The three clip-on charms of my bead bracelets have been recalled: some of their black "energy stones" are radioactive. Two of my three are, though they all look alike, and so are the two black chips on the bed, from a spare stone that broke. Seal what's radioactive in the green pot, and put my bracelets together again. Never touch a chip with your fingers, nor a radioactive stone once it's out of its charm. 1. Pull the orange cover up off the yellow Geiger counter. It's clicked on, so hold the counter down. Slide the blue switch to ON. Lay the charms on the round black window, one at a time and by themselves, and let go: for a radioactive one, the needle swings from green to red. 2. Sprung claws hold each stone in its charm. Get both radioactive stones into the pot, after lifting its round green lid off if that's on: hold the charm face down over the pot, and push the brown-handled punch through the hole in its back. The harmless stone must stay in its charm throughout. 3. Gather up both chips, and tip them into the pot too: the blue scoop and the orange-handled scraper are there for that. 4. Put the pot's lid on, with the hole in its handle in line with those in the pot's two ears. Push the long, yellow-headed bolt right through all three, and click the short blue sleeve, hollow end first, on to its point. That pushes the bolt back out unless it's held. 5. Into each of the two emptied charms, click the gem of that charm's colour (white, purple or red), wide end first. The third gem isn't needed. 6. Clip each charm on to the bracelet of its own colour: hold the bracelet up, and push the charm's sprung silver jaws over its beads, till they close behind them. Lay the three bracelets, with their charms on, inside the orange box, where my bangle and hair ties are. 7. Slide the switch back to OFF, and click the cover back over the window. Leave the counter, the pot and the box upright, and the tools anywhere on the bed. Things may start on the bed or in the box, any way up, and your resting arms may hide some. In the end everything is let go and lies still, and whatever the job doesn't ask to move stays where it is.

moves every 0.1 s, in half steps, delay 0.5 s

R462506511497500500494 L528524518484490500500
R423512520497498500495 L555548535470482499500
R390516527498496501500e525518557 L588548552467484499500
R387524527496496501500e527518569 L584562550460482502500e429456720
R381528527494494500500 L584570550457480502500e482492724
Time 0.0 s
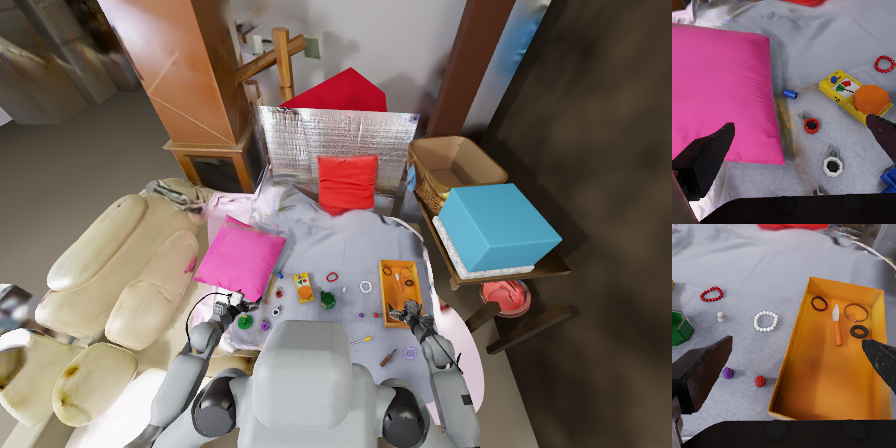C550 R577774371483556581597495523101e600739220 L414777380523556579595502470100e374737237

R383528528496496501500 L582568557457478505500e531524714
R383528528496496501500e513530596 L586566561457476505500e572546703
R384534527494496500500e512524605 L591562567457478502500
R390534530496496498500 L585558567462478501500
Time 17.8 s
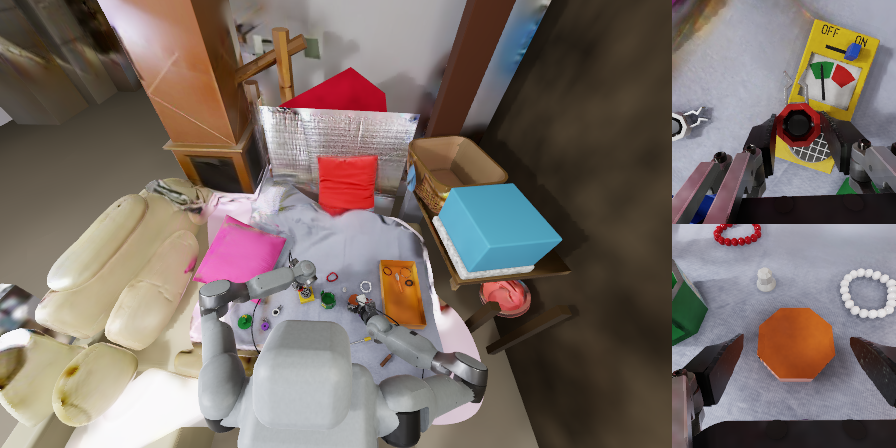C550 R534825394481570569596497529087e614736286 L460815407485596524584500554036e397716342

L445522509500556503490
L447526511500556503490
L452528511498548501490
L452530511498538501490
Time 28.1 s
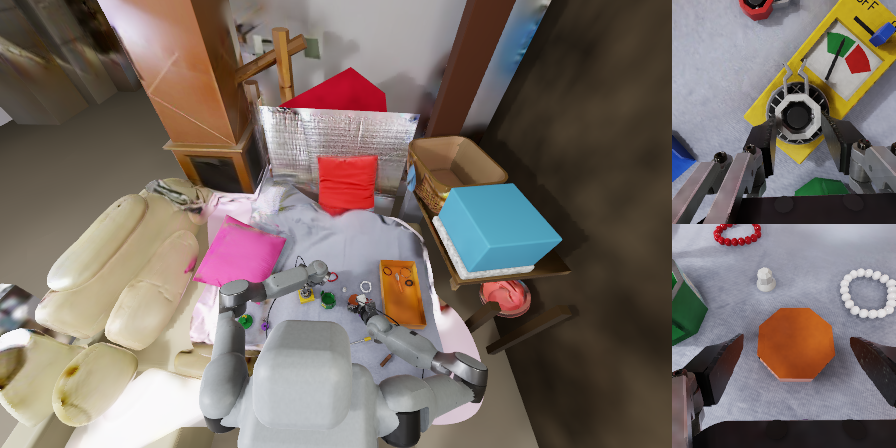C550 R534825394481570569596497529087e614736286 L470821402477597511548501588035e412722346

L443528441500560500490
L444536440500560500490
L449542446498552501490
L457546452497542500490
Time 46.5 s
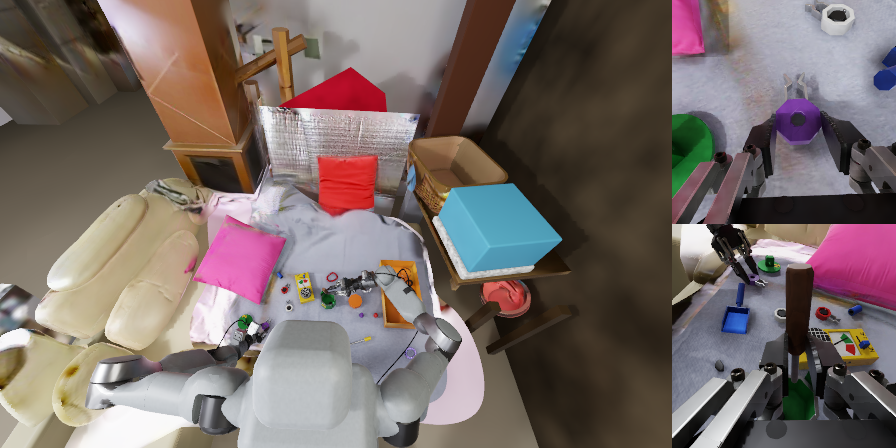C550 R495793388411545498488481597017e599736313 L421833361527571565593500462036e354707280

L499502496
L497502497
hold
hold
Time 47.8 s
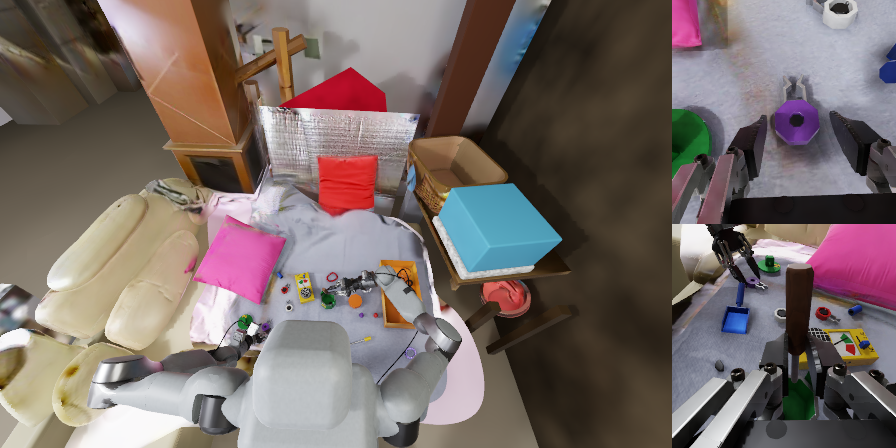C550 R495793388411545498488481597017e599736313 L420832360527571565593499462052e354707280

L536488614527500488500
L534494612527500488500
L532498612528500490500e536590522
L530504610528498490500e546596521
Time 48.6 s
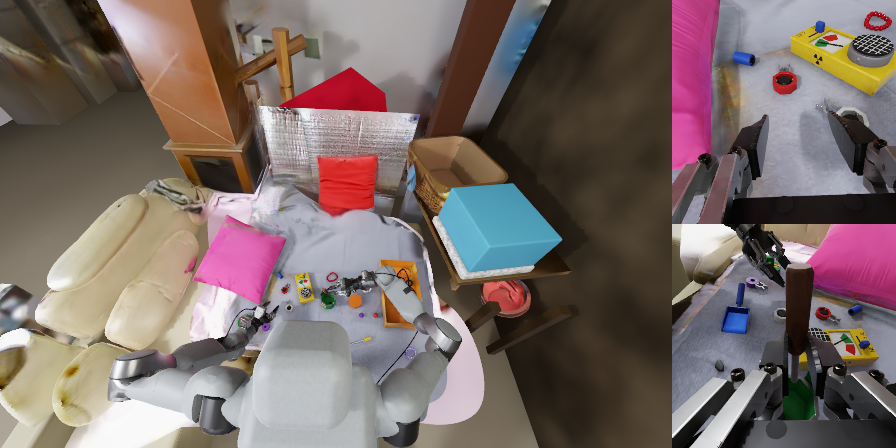C550 R495793388411545498488481597017e599736313 L433821391536545582592499460049e360721287

L498500504
hold
L501496502
L501496502
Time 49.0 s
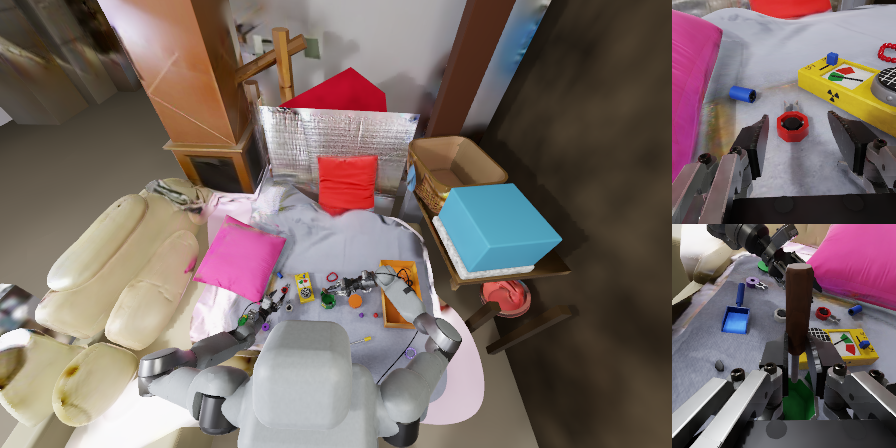C550 R495793388411545498488481597017e599736313 L437824405537533587592498462049e367734290

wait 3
L506516510
L510534521500502500500
L511544525
L505542527
L504532520
L502522514e520526496
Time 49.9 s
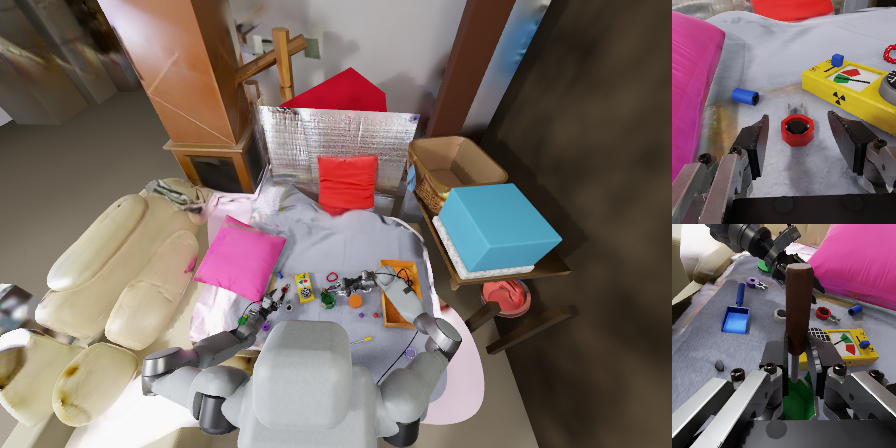C550 R495793388411545498488481597017e599736313 L437825406536532587593499462049e369736292

L499512508500500500460e511516491
L497508503498500501460
L499504498498500501462
L499504498498500501466
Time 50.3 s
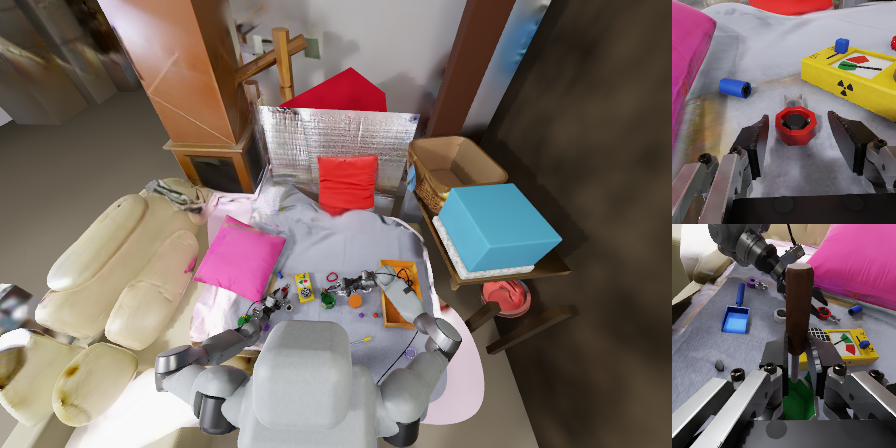C550 R495793388411545498488481597017e599736313 L440832410537532587592499461049e374742294

L499504498500500500465
L499504498500500500465
L497476497
L500448497
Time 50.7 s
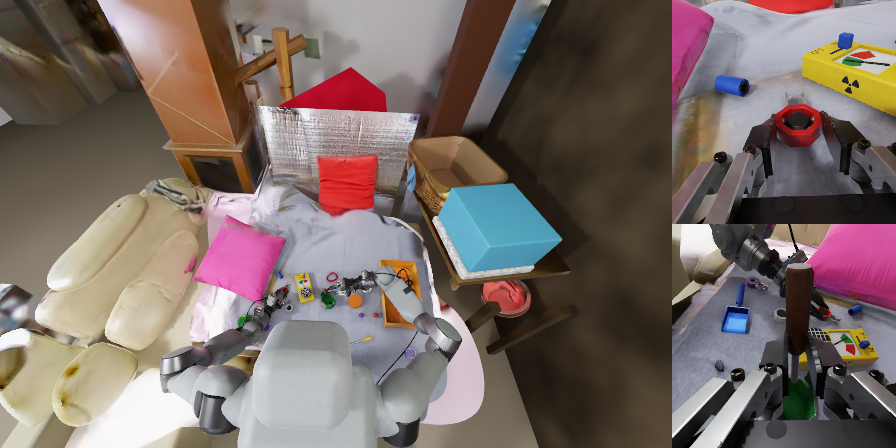C550 R495793388411545498488481597017e599736313 L440833412537532587592499461036e375744294

L519422495507518518490
L540410495516536534490
L545420494518542540490
L546436493518544543490e475458505
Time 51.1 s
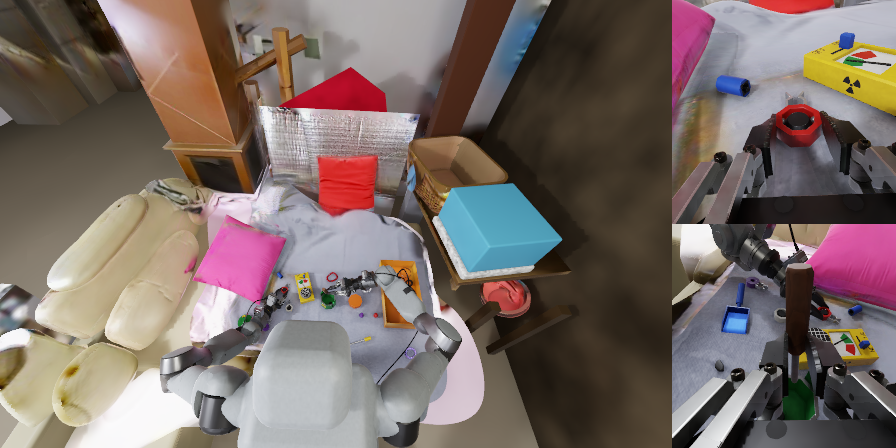C550 R495793388411545498488481597017e599736313 L439832411537533587592499461036e374742294

L546450490519546544490e484466506
L543452495519544541490
L541456496520542543490
L543458492519544544490
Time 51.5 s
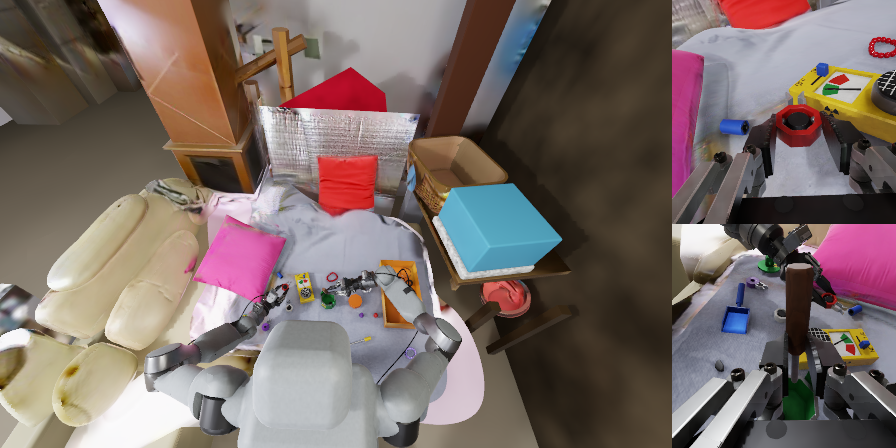C550 R495793388411545498488481597017e599736313 L444818410547535581580522445036e367733294

L545462491518544543490
L543460495520544543490
L545466494523542543490
L545470494528538542490
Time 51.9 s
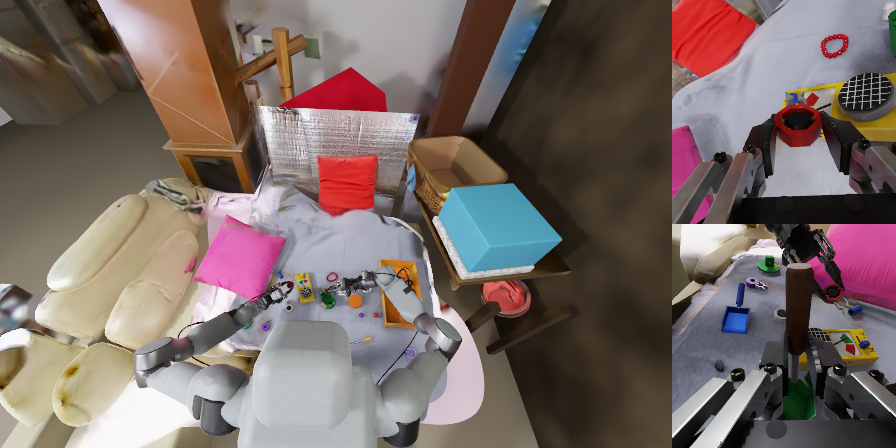C550 R495793388411545498488481597017e599736313 L453810408559542569546552428036e364725297

L548476491532538541490
L554478486532538541490
L552480487533536540490e510504518
L552480487538536539490e511508517
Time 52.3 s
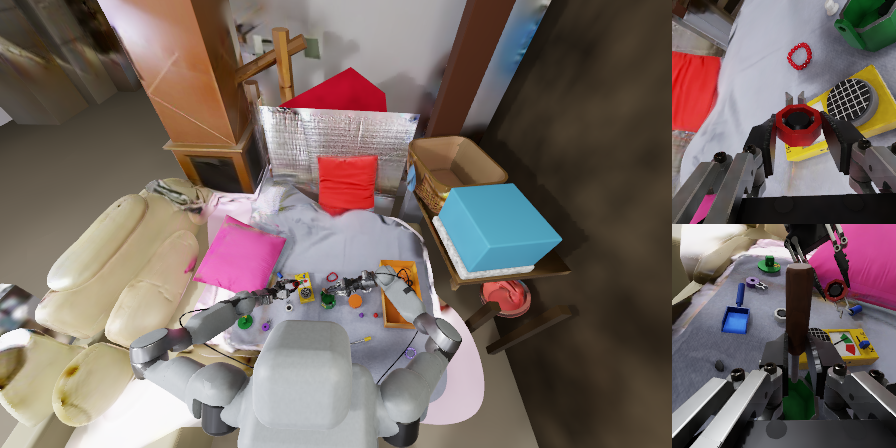C550 R495793388411545498488481597017e599736313 L460804406563554556502571429036e364720301

L552484487541534536490
L552490485541534536490
L552494485543532532490
L551496486544530531490
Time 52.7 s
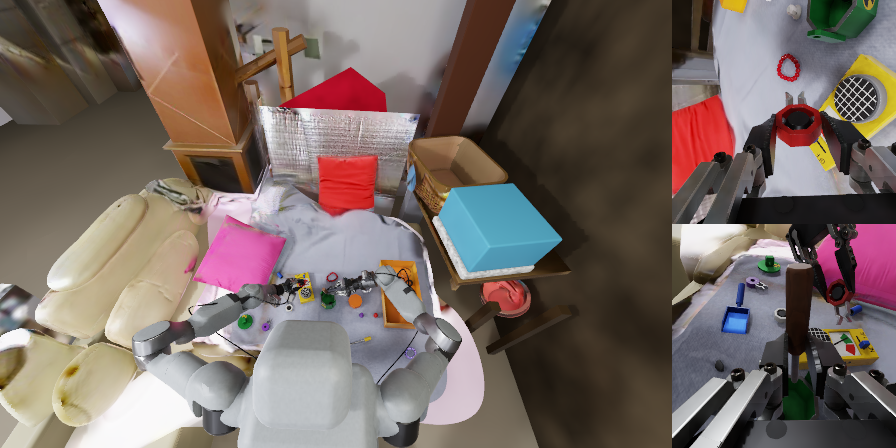C550 R495793388411545498488481597017e599736313 L469800404560560553461579453036e365718306

R513498510486518512490 L548502483547530528490
R530496520474538525490 L551504483552530524490
R545508522466548528490 L547514481551528523490
R544510521465548532490 L546522480551528523490
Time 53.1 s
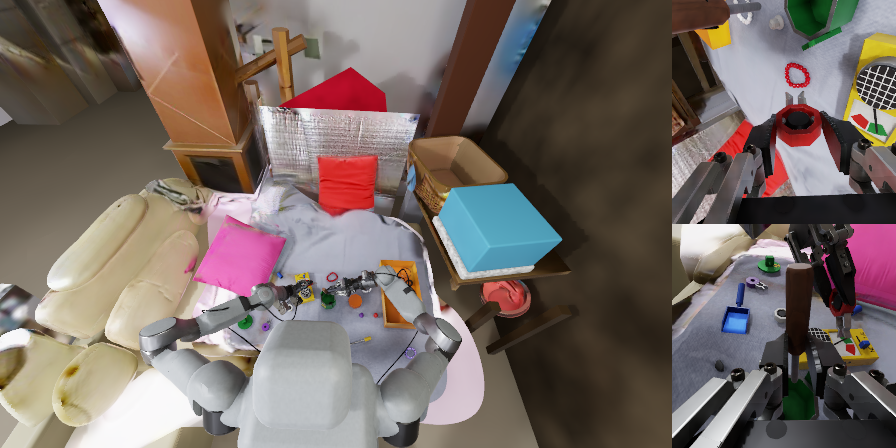C550 R495793388411545498488481597017e599736312 L478797403557559558433574491036e368720310

R539504522466548534490 L542526485551528523490e526536509
R542508522465548532490 L541530486549526524490e529538510
R541504521463548531490 L539536488549526524490
R540502519466548531490 L537540488549526524490
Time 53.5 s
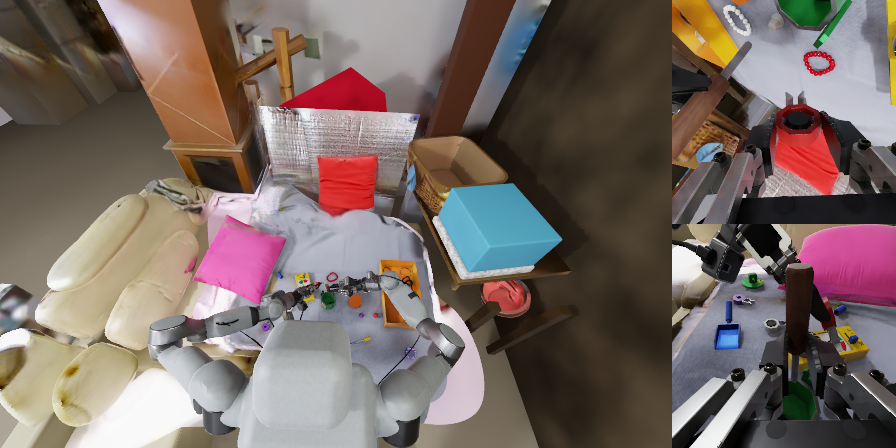C550 R500791392406533513512496599017e602739305 L488797401560546566423554532036e371723313

R533500514471542527490e502528431 L528552492542520519490
R527504511474536525490e495526439 L523560493535516517490
R501506510486520514490 L509554498517508511490
R473518502495504504490 L497538503e512526490
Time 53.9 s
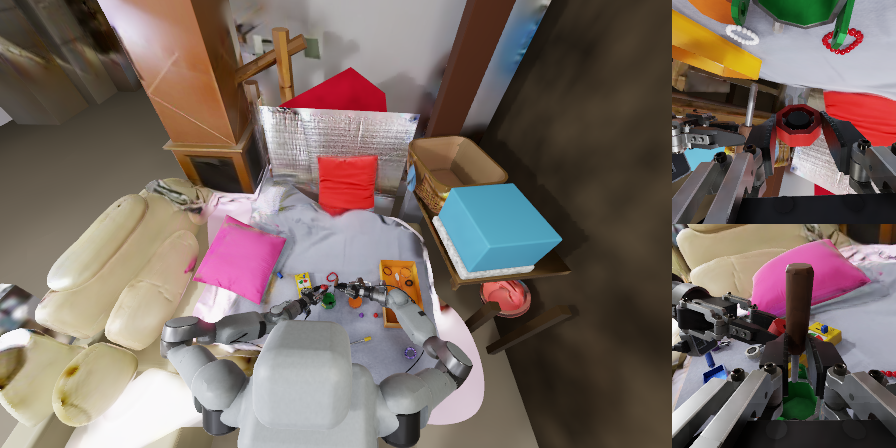C550 R509791399410517540543527586017e605744292 L498800398568530567426522564036e377730316

R463522505 L495524504e506524482
R470528507 L498524501
R481516505 L500516500
R494506502 L498506501
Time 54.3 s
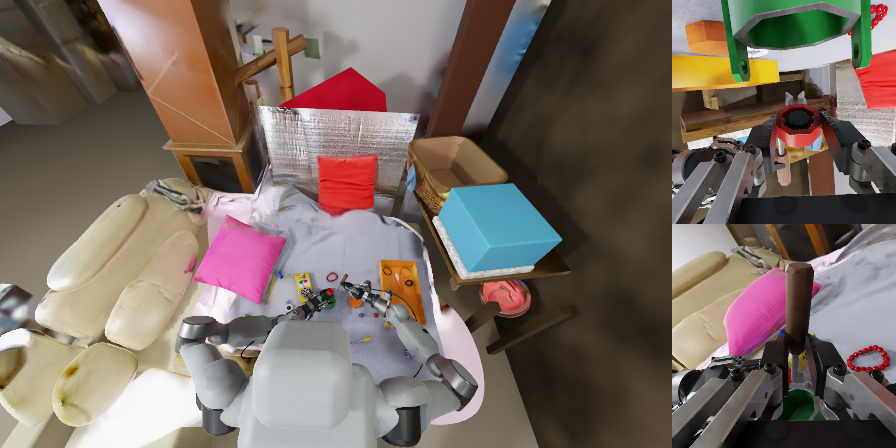C550 R514792402420512559557549567017e605749282 L503809397573522565434496575036e383736318

hold
hold
hold
R497506500
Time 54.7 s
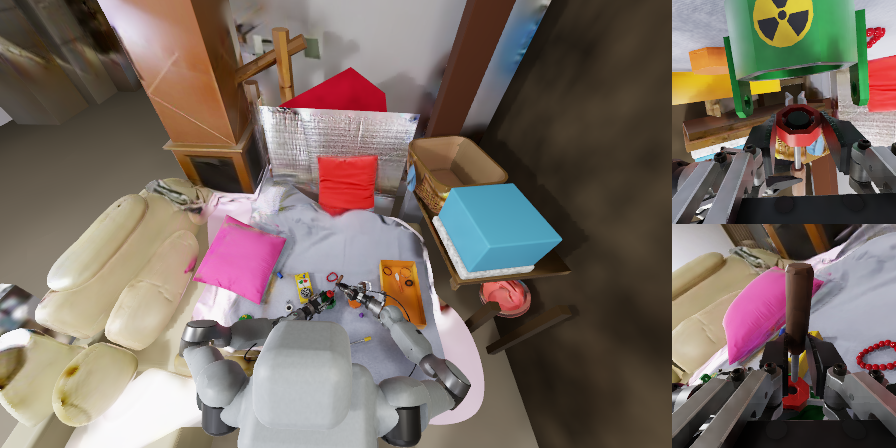C550 R508796403420512559556549567017e602751283 L502813397572523565434496575036e385739317

R495512497497498500490
R492514494
R494512492496498501490
R491514492
R491516492
R488516492
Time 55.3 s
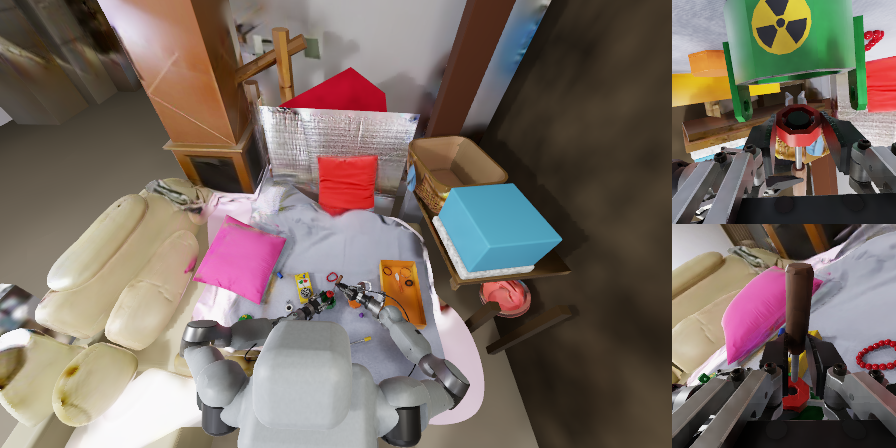C550 R508797403420512559556549567017e601752283 L502813397572522565434496575036e385739317

R491516492
R491516492
R489516491
R488518489
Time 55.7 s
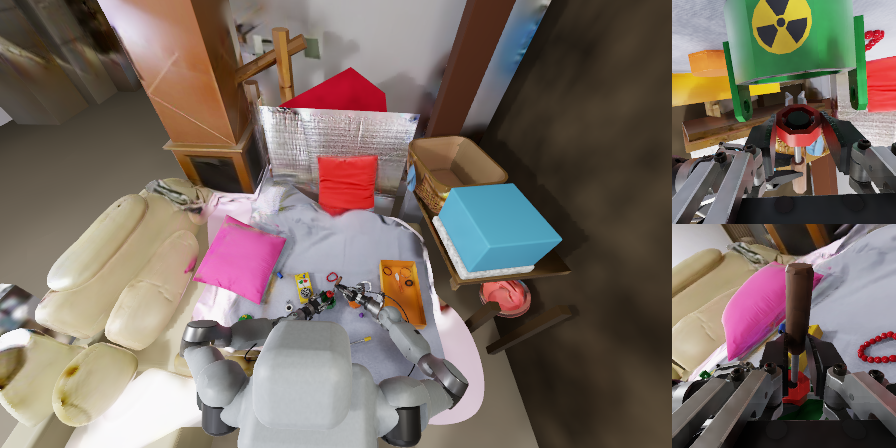C550 R507799402419513558555551566017e600753283 L502813397572522565434496575036e385739317

R487522488
R490520488 L503496500
R493516488 L503494500
R493514488 L503494500
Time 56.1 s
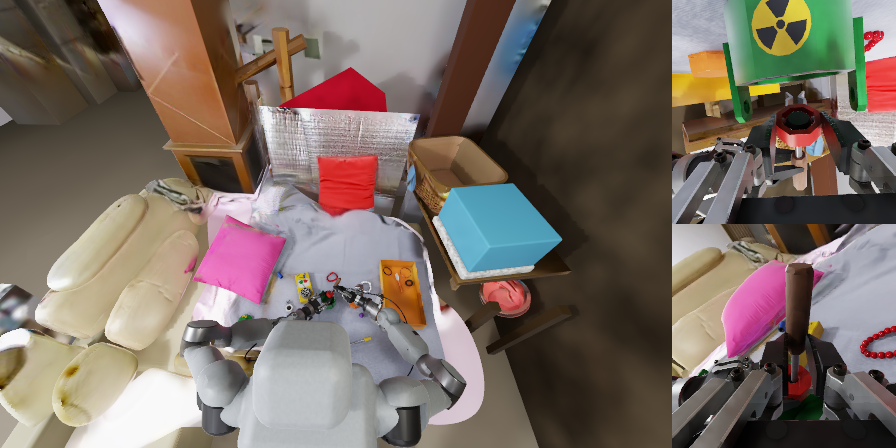C550 R506801401420512558556550566017e599754283 L502814397572523565434496575036e385739317

R493514488 L503494500
R493514488 L503494500
R494512490 L503494500
hold
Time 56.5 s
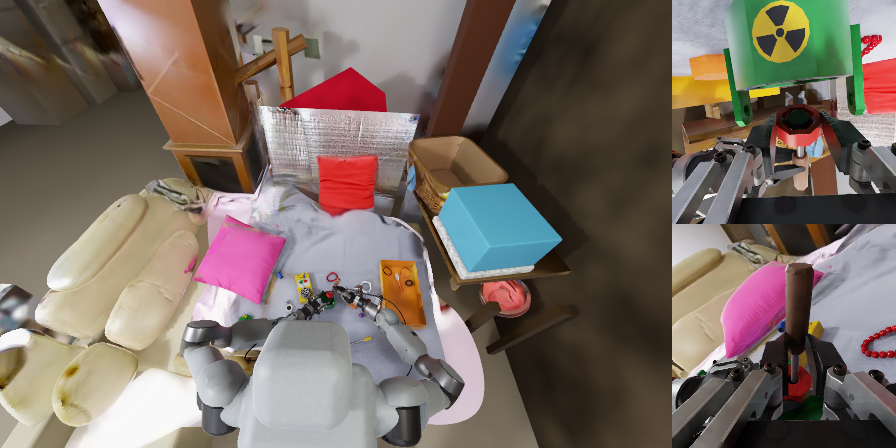C550 R506802402420511559556550566017e598754283 L502814397572523565434496575036e385739317

R504492507 L497506500
R504492507 L497506500
R502494506 L497506500
R501494504 L497506500
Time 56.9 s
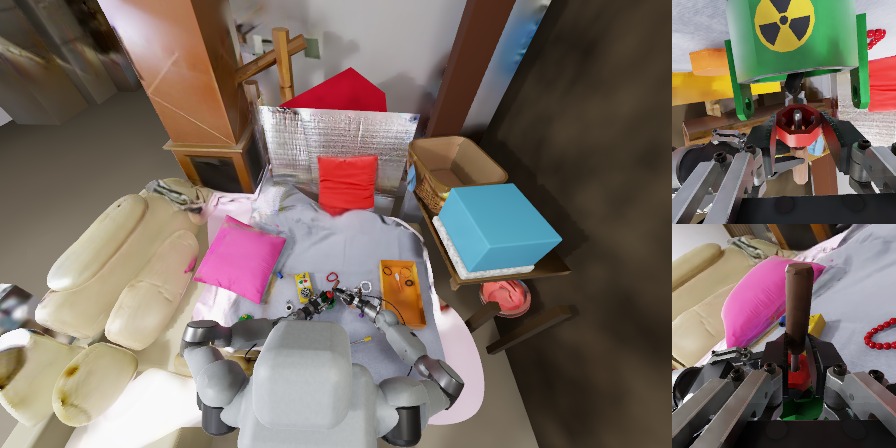C550 R504805399419513557555551566017e598755283 L503813397573522565434496575036e385739317

R501494504 L497506500
R501496504 L497504500
R503496503 L497504500
R501496502 L497504500
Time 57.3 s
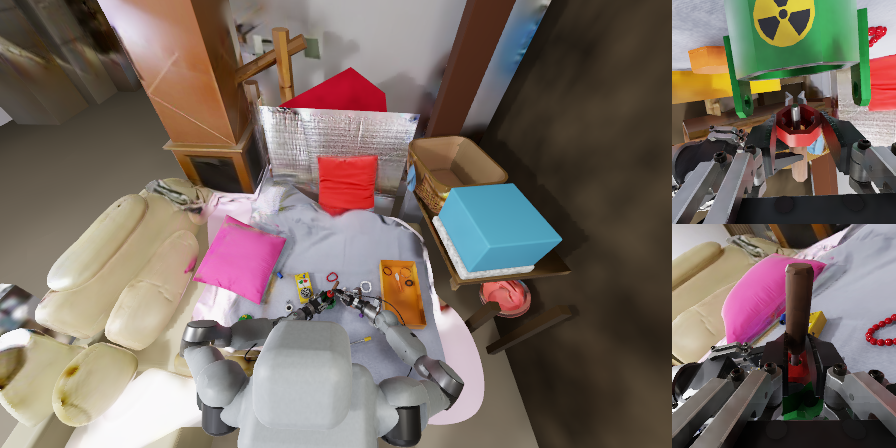C550 R504805399419513557555551566017e598754283 L503813397573522565434496575036e385739317

R501496502 L497504500
R509482508 L497504500
R517468514
R521460519
R520460517
R531460505 L480474501480490485490
R543460498 L461446504460480471490e451478460
R550488466484508490490 L456436503452478465490e444476453
R547520434465514483490 L459444504452476462490
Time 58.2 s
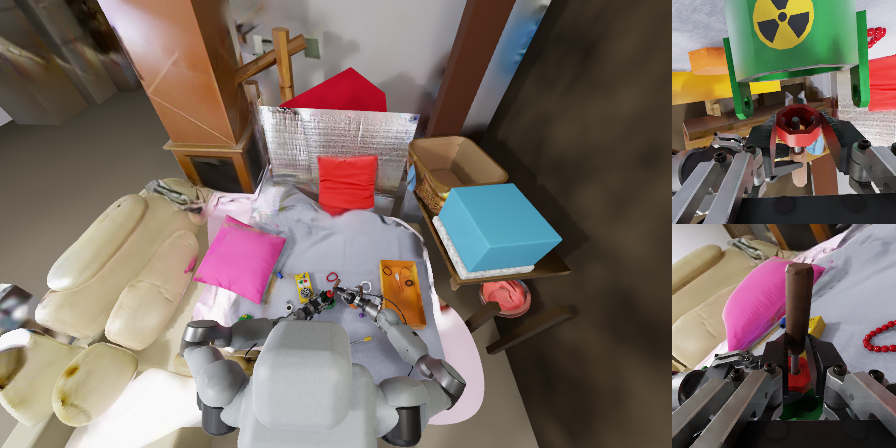C550 R507800401419513557555551566017e600753283 L503813397573522565434496575036e384739316

R541528408456514479490 L456458503453476463490
R538524405454514479490 L457464502452476465490
R542522404452514477490e546434443 L456468503452476465490
R542524404452514477490e535440452 L457470505453478463490
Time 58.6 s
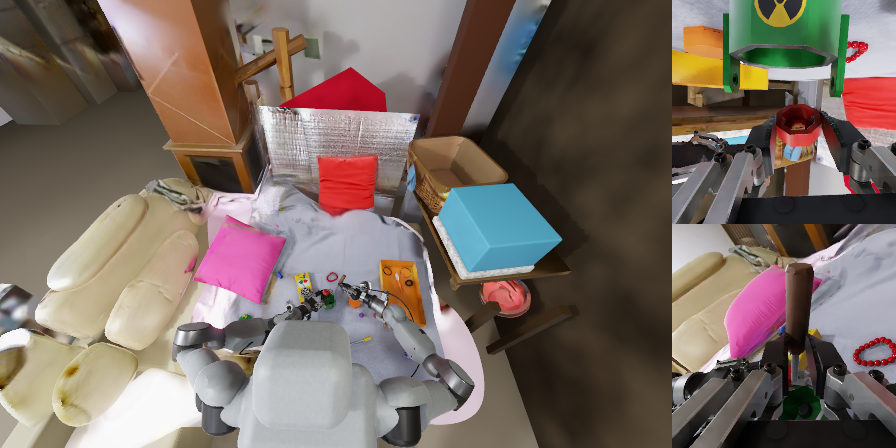C550 R515795401422518560559553561017e607746279 L495807398568528568427525563036e378736312

R542522407454516479490 L454478505453476463490
R543526409455516478490 L451480507455474465490
R543526409454514476490 L454484507459474461490
R546528409452516477490 L452486509461472457490
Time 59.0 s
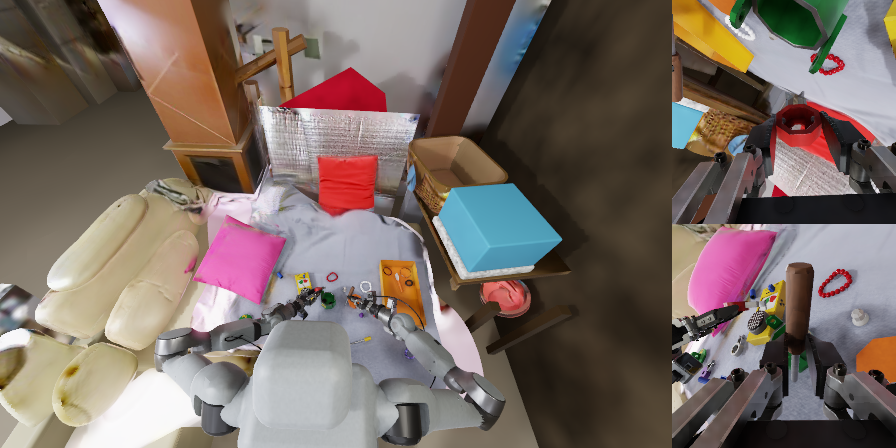C550 R526803383435551556574558533017e619733268 L485802399563536569429562533036e371731305

R549526415454516476490 L448498507463472456490
R551526415454516476490 L445500509465470456490
R550526416454516476490e502494521 L442506509467468457490
R551530415454516476490e498502525 L445506507468468456490e492508462
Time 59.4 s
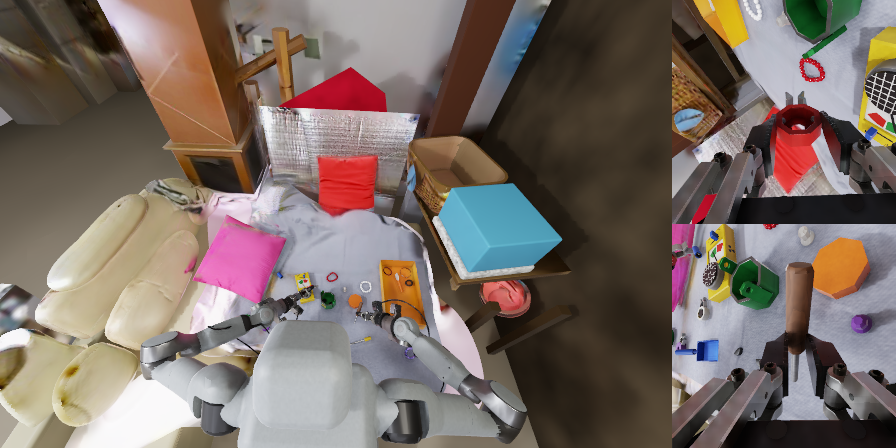C550 R537811364452578540586551502017e624723263 L475800399561542567447585495036e366727299

R553530417454516476490 L445510507470466455490e495512463
R551532418454518476490 L444514508471464454490
R546530430459516479490 L445516507474462454490
R541526440465514483490 L445520507477460454490
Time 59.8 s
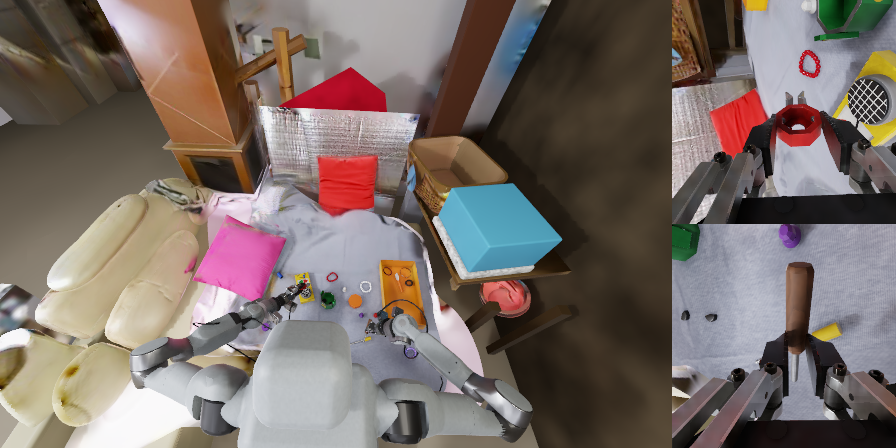C550 R548818346471595514592532475017e625721264 L465800400560541569482591462036e363725293

R525540468481508490490 L449524504481460453490
R508558491495502497490e493510519 L451528504481458453490
R502550496e498500520 L450532503483458455490
R506532495 L451530504483458455490
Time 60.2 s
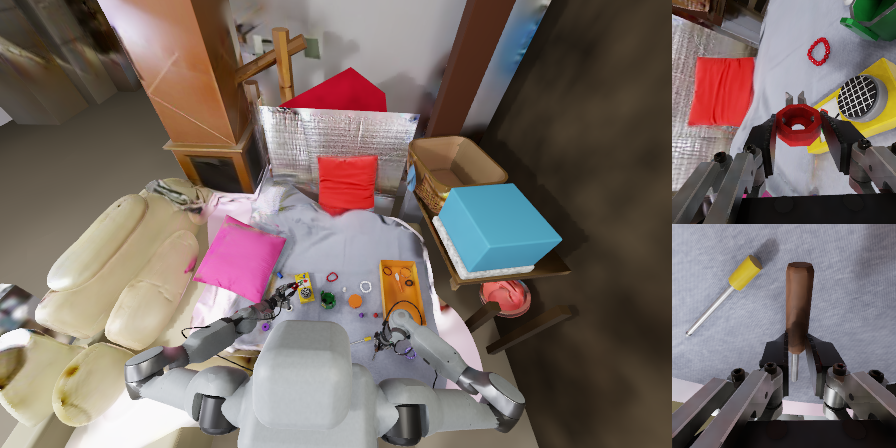C550 R558824328487598484591505458017e623724269 L455802402555536576525579444036e362727287

R503514500499500498519 L451536504481456453490
R500506500500500500519 L451536504484456453490e527546467
R501502502500500500516 L453544503484458453490e531550466
R502500499500500500505e506484510 L449548504483458455490
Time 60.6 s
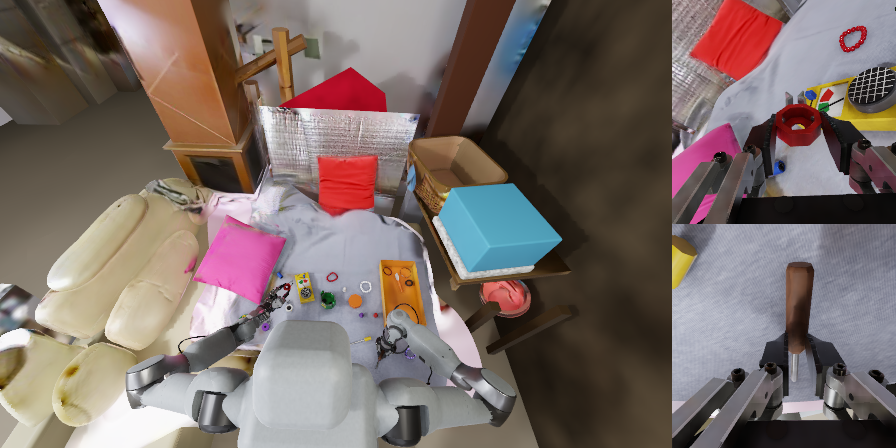C550 R561833324490597476589498455017e622727272 L445807403542530586566555449036e364732282

Re506482513 L455552506485464463490
R506500498 L464556507490470469490
L480562504494484484490
L490564501497494497490
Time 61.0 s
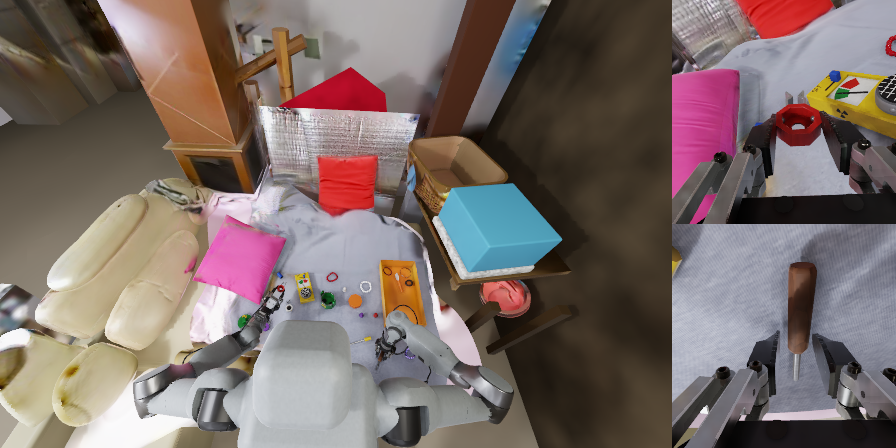C550 R561834324490597476589498455034e621727274 L436815403524531592593521469036e369740277

L493548501
L497532503
Re503490510 L498512504501500502514
Re503490510 L500502503500500500511
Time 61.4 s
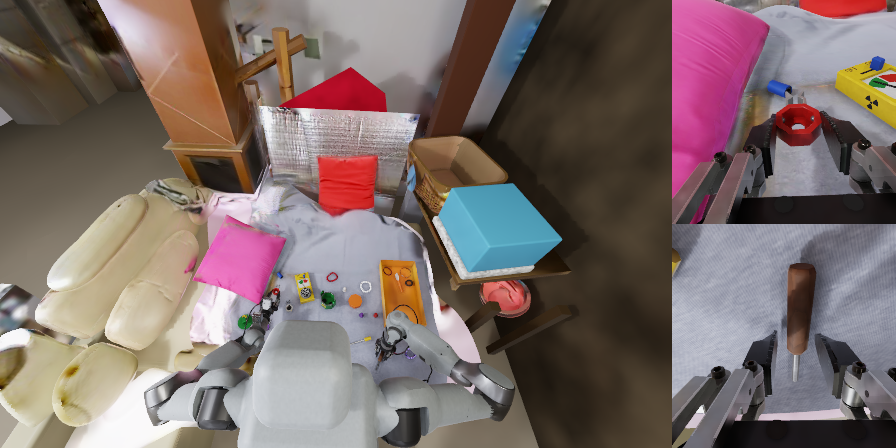C550 R561835324490597476589498455034e622725275 L430826404513534593599498487036e374748274

L501498502500500500510
Le505506493
Le505506493
hold
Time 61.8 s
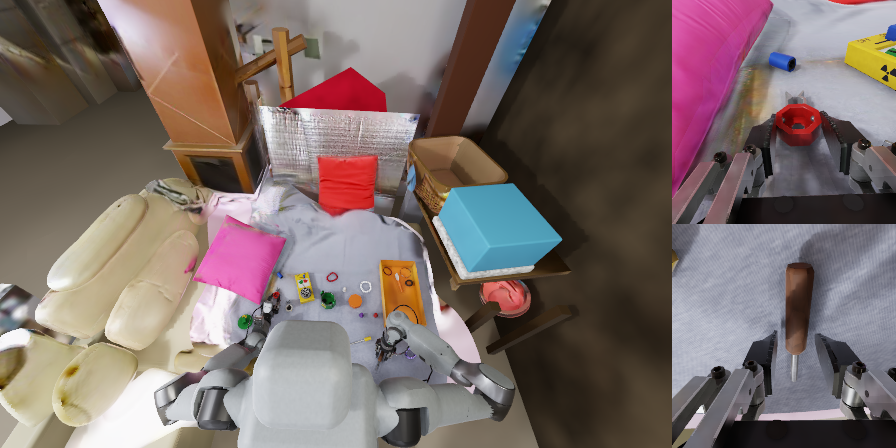C550 R561835324490597476589498455034e622725275 L429833404512535593599499488036e378752274

hold
hold
hold
hold
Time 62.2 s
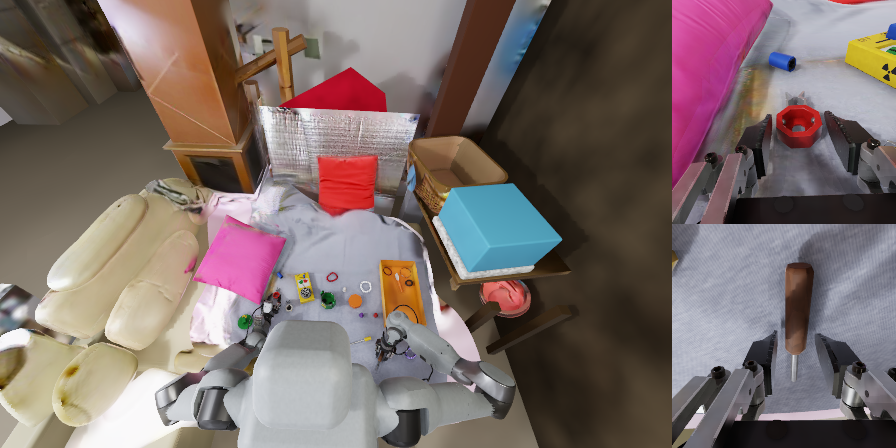C550 R561835324490597476589498455034e623724276 L429833404511535593599499488044e378752274

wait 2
R502468506 L499474483
R505436509 L496448464
R519426547516494497500 L505444446497526503489
R529430572529486497500 L520452436494552505489
R538442591536480496500 L510464431493560511491
R544454602540478495500 L516470426493562511500
R546466605540478495500 L518478425491564511500
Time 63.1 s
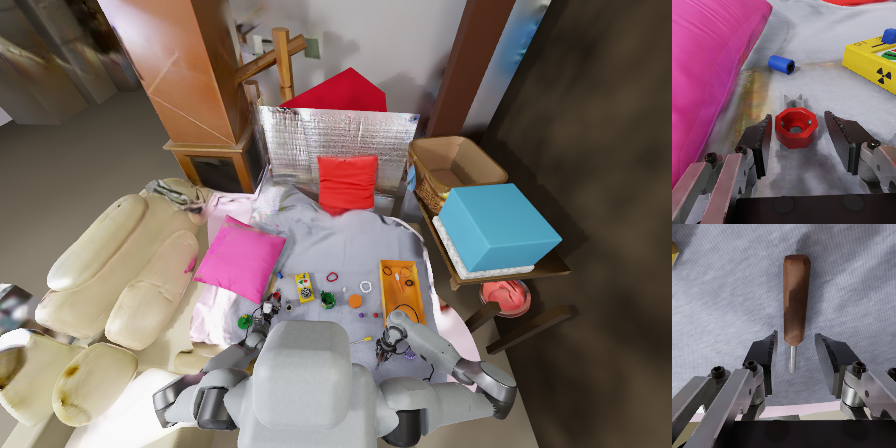C550 R562829324490596475589498455034e624721275 L428828401511535593599499488044e374747272

R549470605540478495500 L512478430491564511500
R549478605541478496500 L508480435493564511500e483458514
R555486603540480495500 L507486437495562512500e493478514
R554494598539480493500 L505490441493560511500
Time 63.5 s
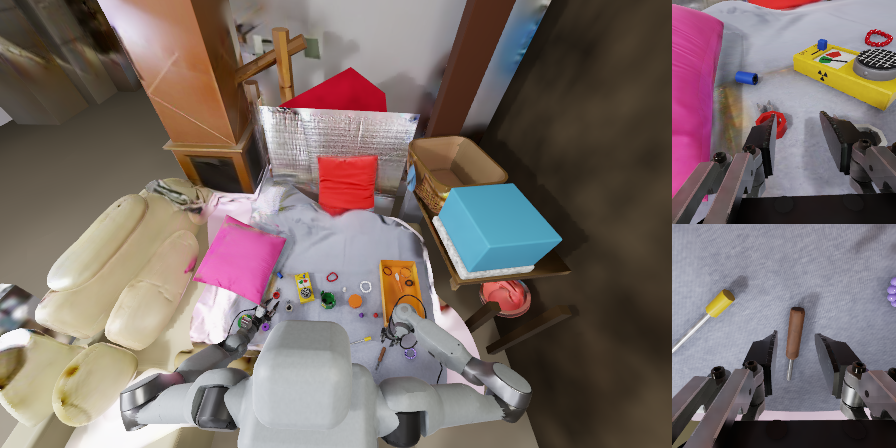C550 R569817342495600498594505467034e627713272 L433821386546541579586501449036e362730271

R555496603542480494500 L505492444493560511500
R558504600540480495500 L502500459495548509500
R560512599540480495500 L507506468495538507500
R560520599539482493500 L503506487498520504500
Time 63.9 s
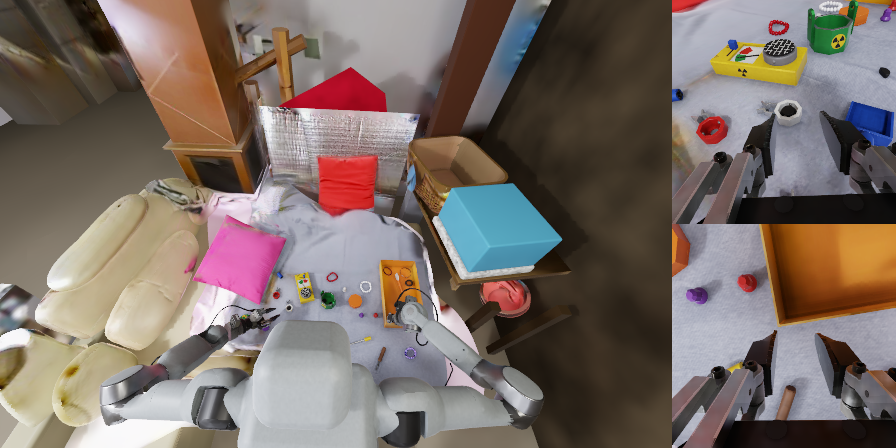C550 R578812364495596528598509485034e628708269 L438817369574549545551502414036e357720275

R558526597537482495500 L498502504
R557536596537482495500 L495500504
R561544595537482495500
R551552572527488495500
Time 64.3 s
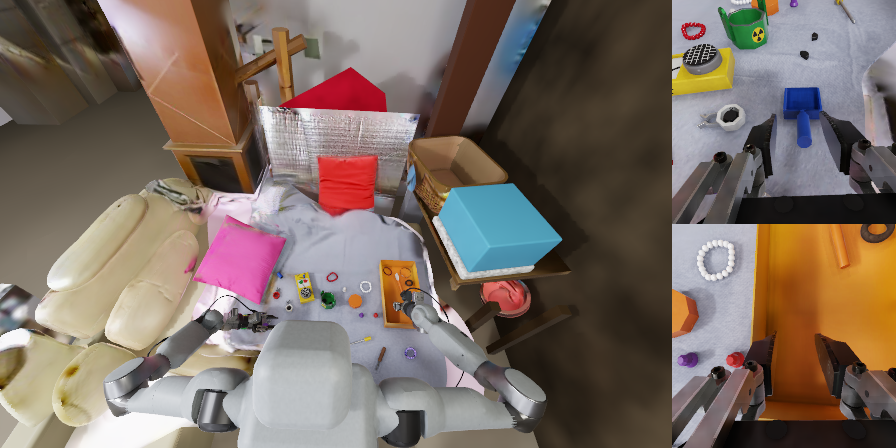C550 R587809387491582557600508505034e628709269 L440817357582556512515499401036e358721279

R548554551519494495500
R526534525509498498500
R516516507e490520501
R507500502e496510495
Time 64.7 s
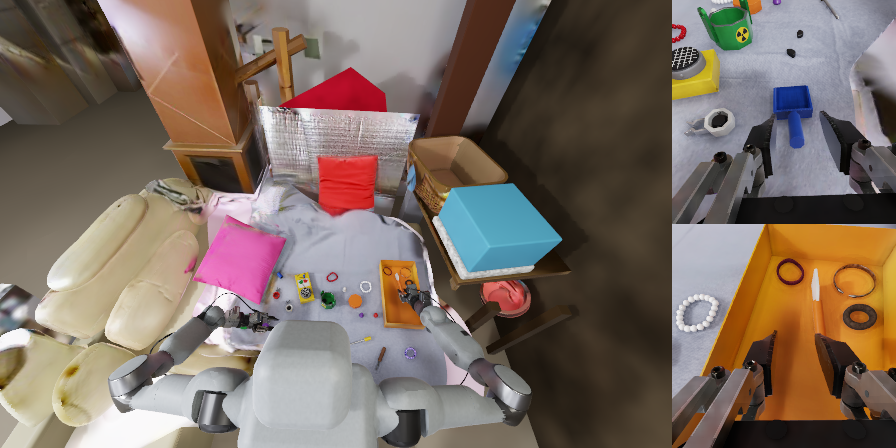C550 R595814408482562576597501523034e625718273 L440817358582556510513499401036e359723281

hold
R499506498
R499504498
R499504498
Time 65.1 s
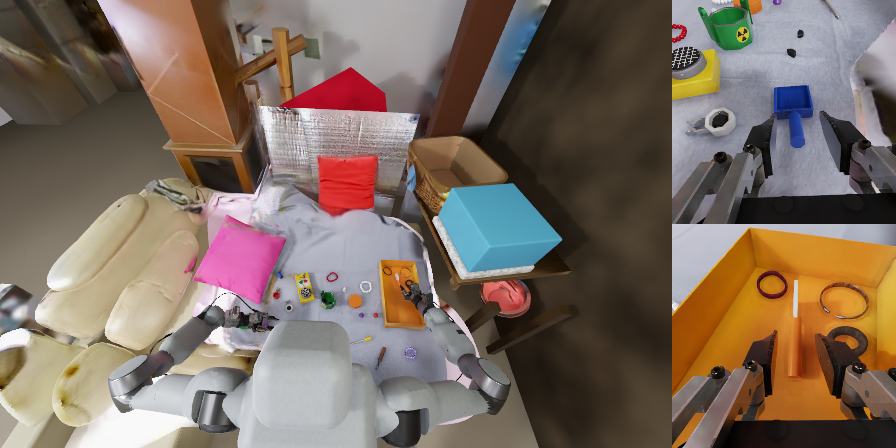C550 R601820414481556580597497525034e621727278 L439817358582556511513499401036e359723281

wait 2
R498524510499496498500 L511522501500498500500
R497544521499494498500 L521542503
R498548525 L527548501
R504544523 L524544503
R503532516 L515532506
R502524512 L513522503
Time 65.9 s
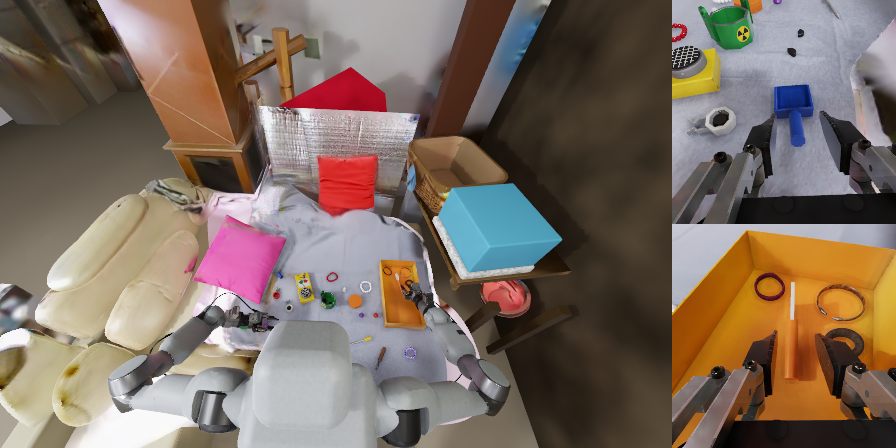C550 R601822414480557580596497526034e619729279 L439819358582557511514500401036e360724281

R504512507502500499466 L505512503500498500465
R503504503500500500466 L503504503502498499465
R500500500500500500477 L501500502502498499475
R500500500500500500486 L502502499500500500486
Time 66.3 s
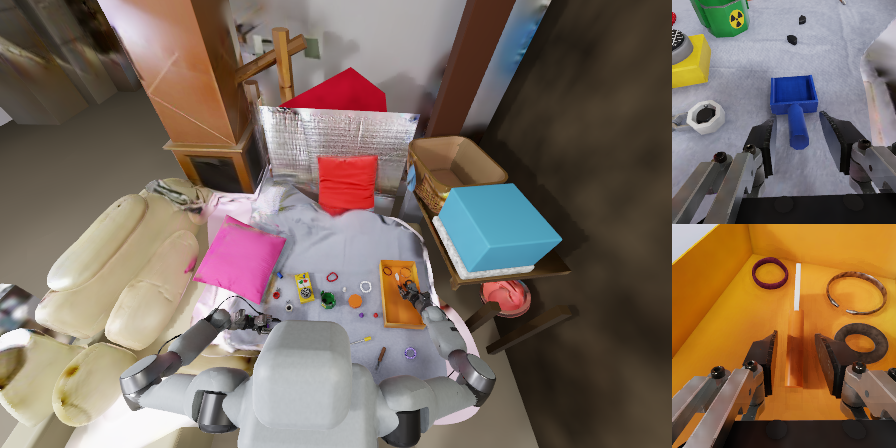C550 R599830419479557580596498528034e615735284 L444827358582556511514499401036e362730282

R500500500500500500486 L503500500500500500486
R501500502500500500486 L502500499500500500486
R502472499 L502472499
R500444500 L503444500
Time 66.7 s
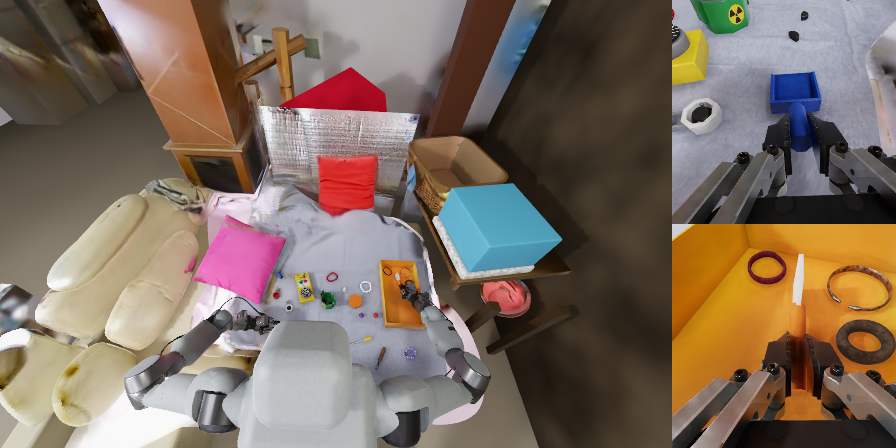C550 R600832420479557580596497527014e614736285 L445829359582556512515500401015e363731283

R475418489507488486490 L538454502501502504490
R445408478511474473490 L577478501501502510490
R414420463515462462490 L598484496499504508490
R399434454516456457490e526454462 L597482497499504508490
R391444451517454455490e520464468 L558498501e517530504
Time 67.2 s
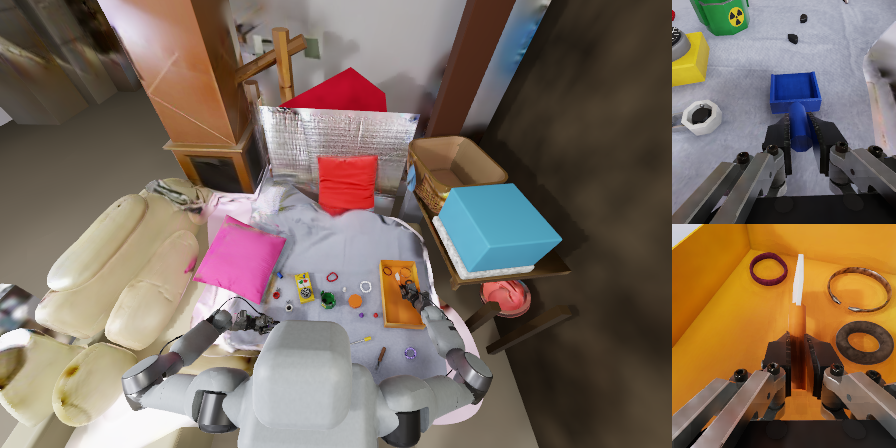C550 R600827419479557579596497527014e616733283 L444824358582556512515499401015e362730282

R396448451518456453490 L527512498e516528500
R396456451518456453490 L502518499
R397466449517456455490 L497508500
R398468450517456455490
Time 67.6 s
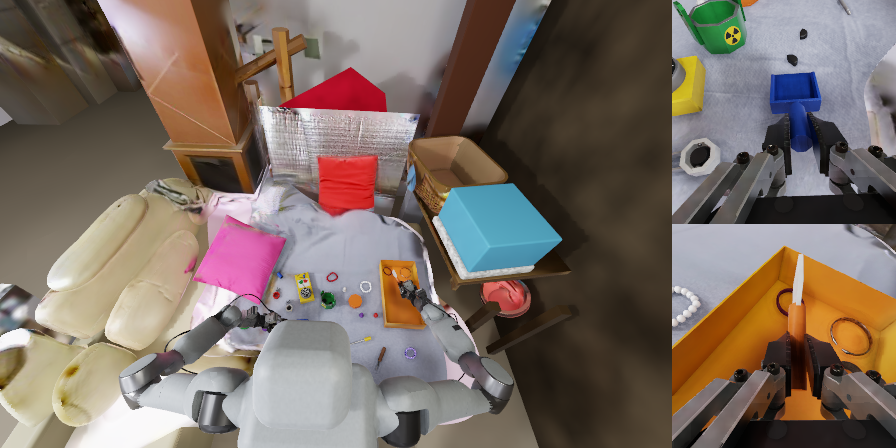C550 R588812413475555579582469547014e623723277 L458822359576564511515499401015e362729283

R402470452517456455490
R402476452518456453490
R401480450518456453490
R399486449517456455490
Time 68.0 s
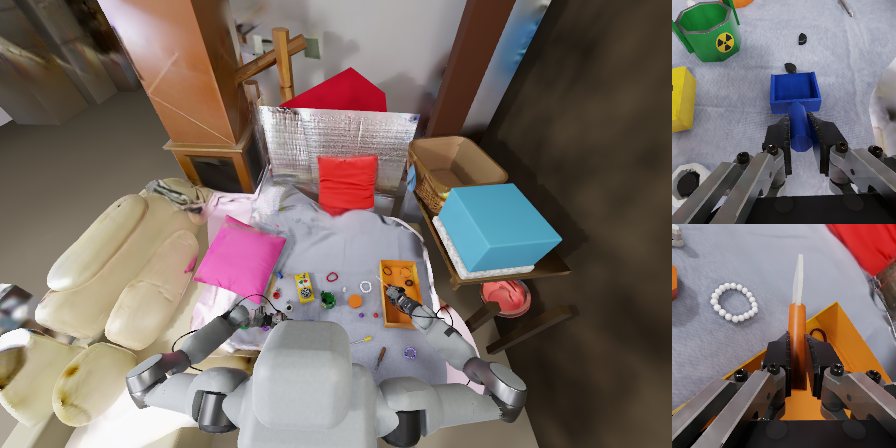C550 R568804402470555578547438562014e626716273 L461823359577563510514499401015e364732284

R398488450517456455490
R398492450517456455490e489528517
R397496449517456455490e485534523
R399502449517458455490
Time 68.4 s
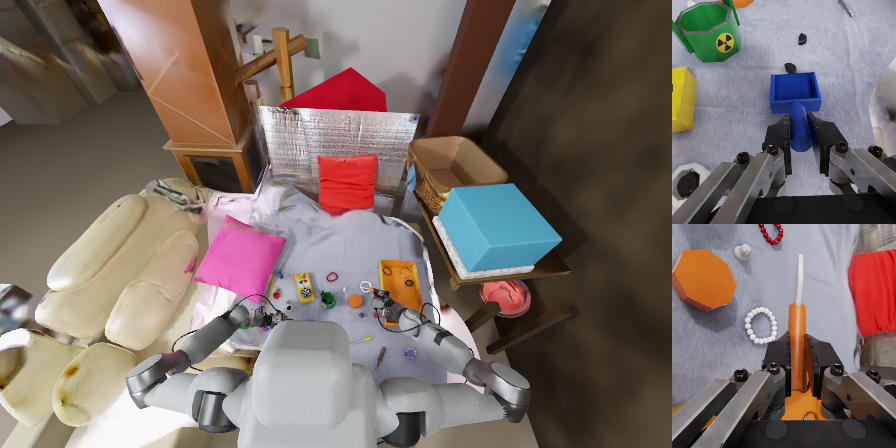C550 R550800393467557575501420561014e626714274 L461823359577563510514499401015e364732284

R399506449517456455490
R398512450517456455490
R399518449515456453490
R398530444514456454490
